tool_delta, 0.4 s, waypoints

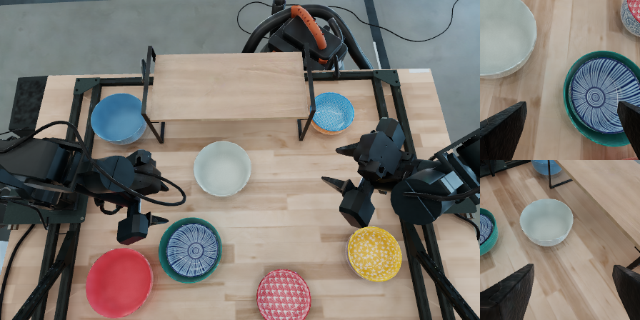R 169 534 186, -66 65 38, 50 0 87, 59. L -173 650 140, 59 80 -10, 12 -20 -97, 70. Camera 829, -1 94 35, 100 1 0

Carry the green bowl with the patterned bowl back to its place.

done
